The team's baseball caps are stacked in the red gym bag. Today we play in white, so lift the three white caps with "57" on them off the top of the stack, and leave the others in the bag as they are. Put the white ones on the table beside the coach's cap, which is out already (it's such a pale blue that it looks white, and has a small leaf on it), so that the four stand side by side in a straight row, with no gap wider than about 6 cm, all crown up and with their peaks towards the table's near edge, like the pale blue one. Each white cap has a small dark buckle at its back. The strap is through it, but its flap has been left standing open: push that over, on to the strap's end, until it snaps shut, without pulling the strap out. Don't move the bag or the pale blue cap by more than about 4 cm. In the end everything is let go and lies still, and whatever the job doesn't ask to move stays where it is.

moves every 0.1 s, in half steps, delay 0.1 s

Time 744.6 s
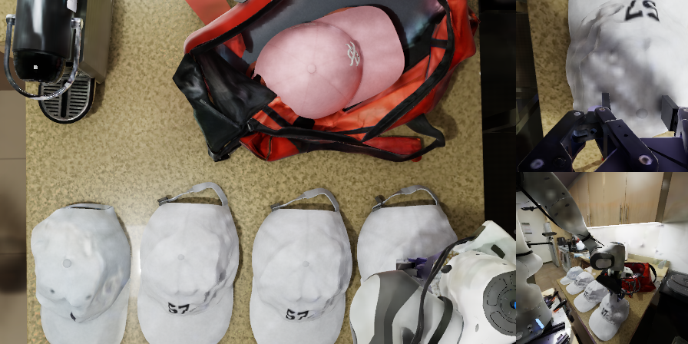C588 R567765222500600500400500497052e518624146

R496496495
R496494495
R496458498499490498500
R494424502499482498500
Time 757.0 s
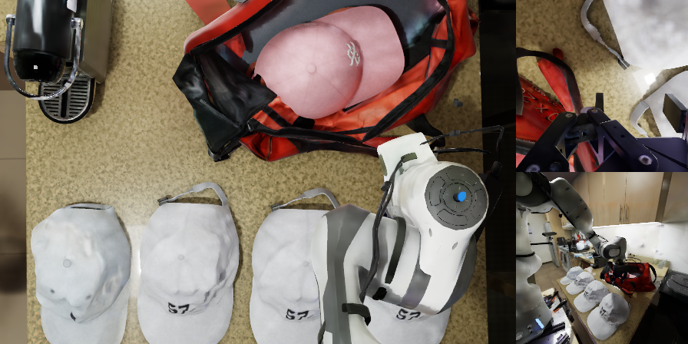C588 R552759247501600497454498411070e519628155

R482346494505496503513
R480394496505496503500
R479436497505496503500
R479468500505494506500
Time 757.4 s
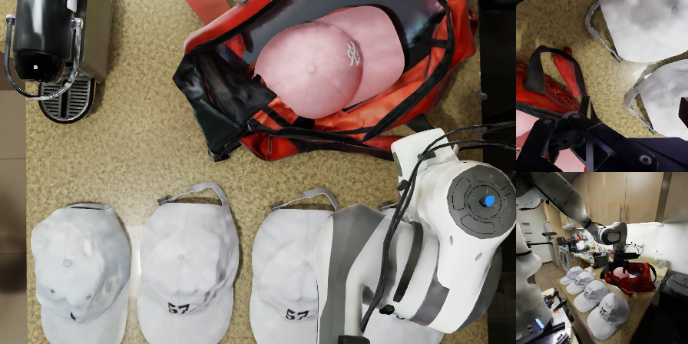C588 R553740247503600498454499411088e513624147

R477482501505494506500
R477484501505496506500
R480484501505496506500
R483484499504496505500
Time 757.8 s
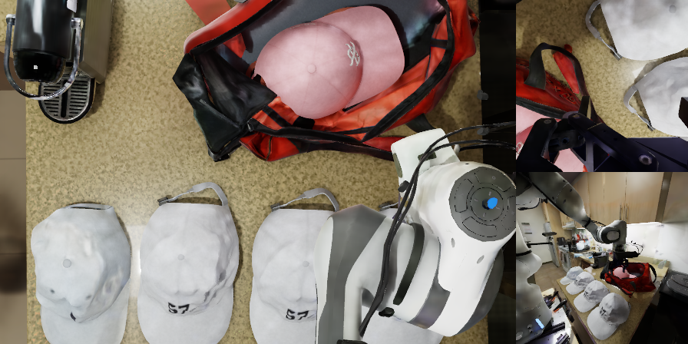C588 R552739247501600499455499411088e512623146

R490484498
R493486495
R496492493
R498498494
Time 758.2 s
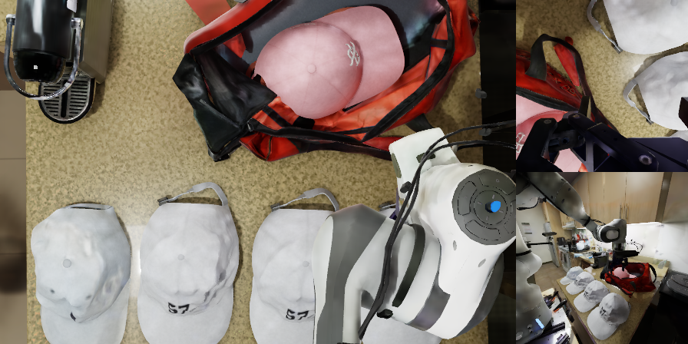C588 R550737247500600500456500410088e511623145

R499502493
R500504497
hold
hold
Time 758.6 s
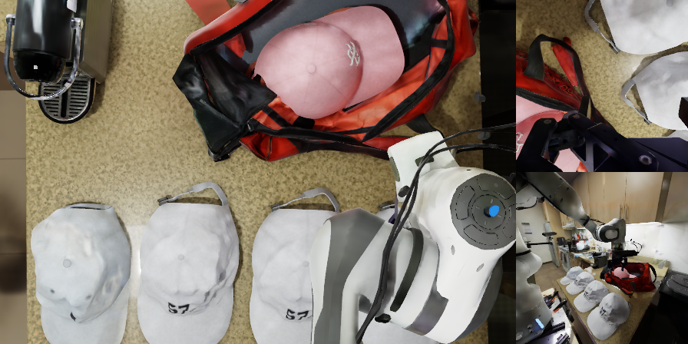C588 R550737246500600500456500410088e511623144

hold
hold
hold
hold
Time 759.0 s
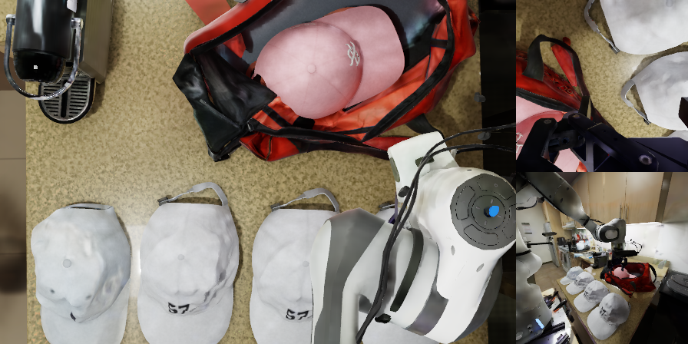C588 R550737246500600500456500410088e511623144

hold
hold
hold
hold
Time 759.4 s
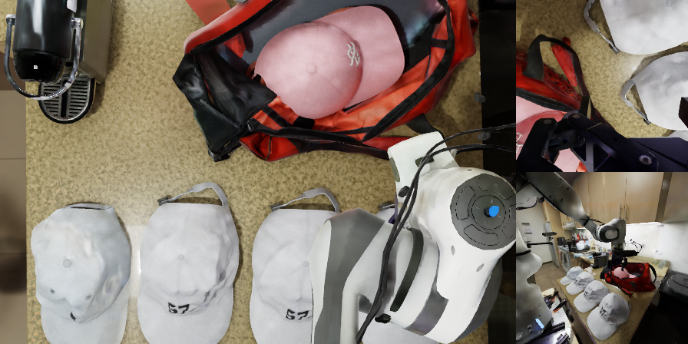C588 R550737246500600500456500410088e511623144

hold
hold
hold
hold
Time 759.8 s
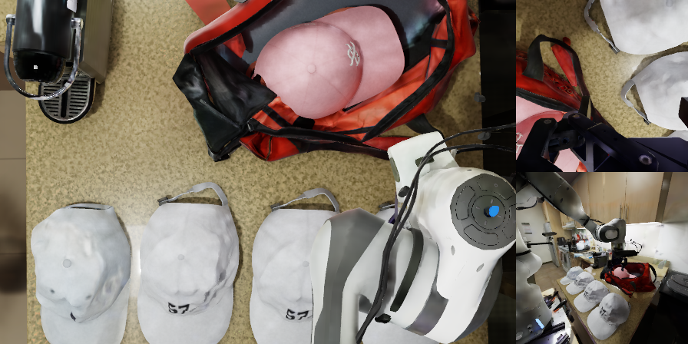C588 R550737246500600500456500410088e511623144

done
